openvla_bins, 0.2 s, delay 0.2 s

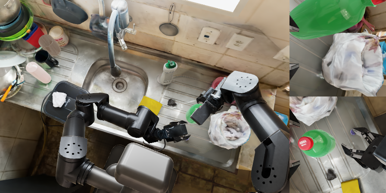R 263 38 947, -2 27 96, -73 -66 17, 53. L 204 165 1092, 79 -5 61, 21 96 -19, 51. Camera 1201, -1 -26 -96

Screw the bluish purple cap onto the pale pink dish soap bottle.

128 128 128 128 128 128 128 133 135 134 128 113 141 121
